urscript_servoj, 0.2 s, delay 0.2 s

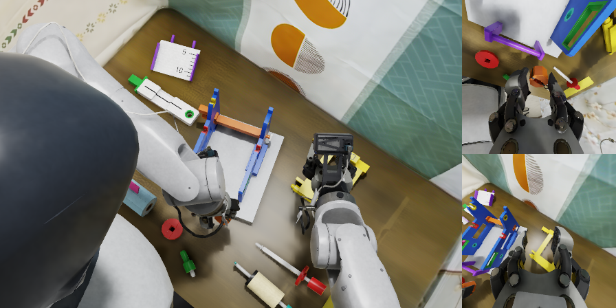R joints -28 -20 9 -112 -19 13 7, 500 -185 208, 77 48 -43, 53 -85 0, 50. L joints 6 -81 15 -101 -135 38 59, 278 -69 104, 8 -16 -98, 64 -75 17, 35. Camera 113 -203 1105, 28 19 -94, 55 -83 0
servoj([-0.4877, -0.3555, 0.1566, -1.9591, -0.3233, 0.2279, 0.1264]) # right
rq_move(148) # right
servoj([0.0966, -1.4142, 0.2641, -1.7710, -2.3518, 0.6564, 1.0214]) # left
rq_move(180) # left

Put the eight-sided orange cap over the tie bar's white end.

servoj([-0.5030, -0.3685, 0.1397, -1.9057, -0.3840, 0.0790, 0.0253]) # right
servoj([0.0438, -1.2885, 0.2170, -1.8656, -2.2052, 0.6539, 0.8858]) # left
rq_move(255) # left
